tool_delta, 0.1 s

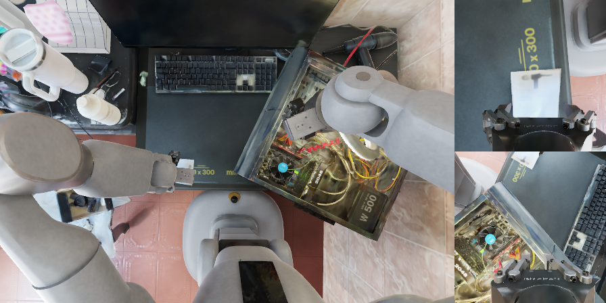R 167 688 111, -13 99 6, -40 -11 91, 23. L -159 954 -18, 0 100 0, -14 0 -99, 91. Camera 971, 2 100 5, 100 -2 0

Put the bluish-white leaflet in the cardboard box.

R500500500500500500501 L500500505500500500501
